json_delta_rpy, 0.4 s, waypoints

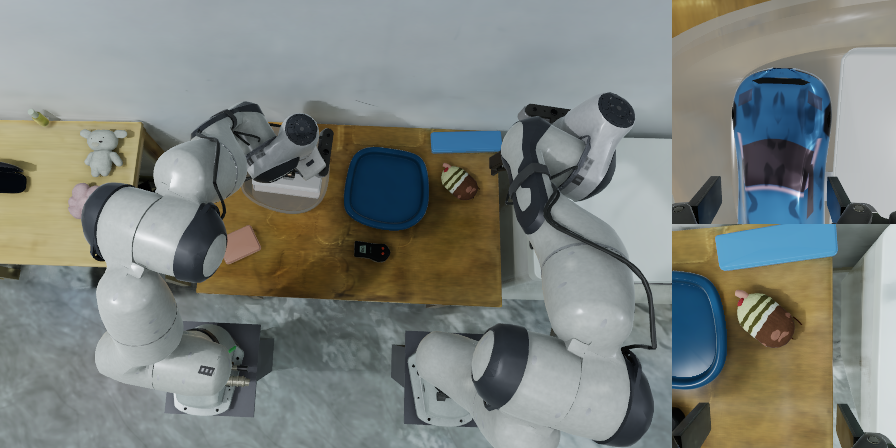R 438 -413 253, 0 14 -99, -3 -99 -14, 88. L 533 121 40, 15 16 -98, -99 9 -14, 76. Camera 69 -19 1358, 21 0 -98, 4 -100 0

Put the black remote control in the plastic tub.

{"right": {"position": {"x": -0.1, "y": 0.2, "z": 0.2}}, "left": {"position": {"x": -3.7, "y": 1.9, "z": 1.1}, "rotation": {"roll": 0.2, "pitch": 0.3, "yaw": -0.1}}}
